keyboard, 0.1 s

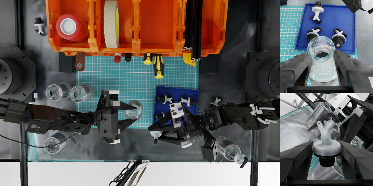R 48 678 -160, -95 12 -28, -29 -59 75, 31. L -17 709 -110, 84 54 1, 0 2 -100, 25. Camera 866, 0 100 -7, 100 0 0

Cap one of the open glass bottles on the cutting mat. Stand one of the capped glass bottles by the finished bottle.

R> a2 r4 w3 k4 e1 j1 x11 L> f7 x13
